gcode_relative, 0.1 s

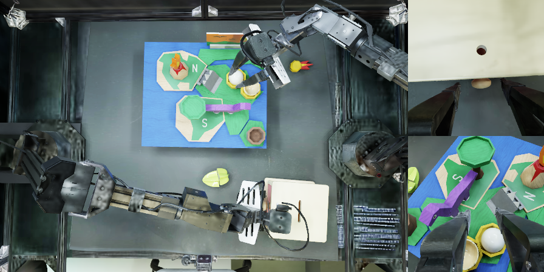R 181 -78 187, -40 70 -59, 87 49 -2, 28. L -146 -162 69, -4 -57 -82, -100 7 0, 45. Camera 6 -14 861, 5 2 -100, 0 -100 -2

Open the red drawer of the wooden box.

T1 G91 G1 X0.0 Y0.0 Z0.0 A0.0 B0.0 C0.0 S27.5
T2 G91 G1 X-0.6 Y-1.6 Z-2.4 A0.0 B0.0 C0.0 S45.8
